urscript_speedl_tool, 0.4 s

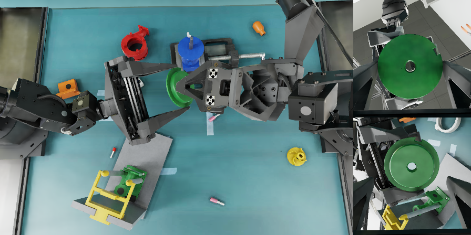R 30 350 127, -73 62 28, 67 72 17, 77. L -6 380 139, 95 -24 20, -27 -33 90, 67. Camera 673, -2 97 23, 100 2 0

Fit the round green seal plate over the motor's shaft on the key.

speedl(in_tool([0.000, 0.000, 0.000, 0.00, 0.00, 0.00]), a=5) # right
rq_move(0) # right
speedl(in_tool([0.000, -0.001, 0.001, 0.00, 0.00, 0.00]), a=5) # left
rq_move(70) # left
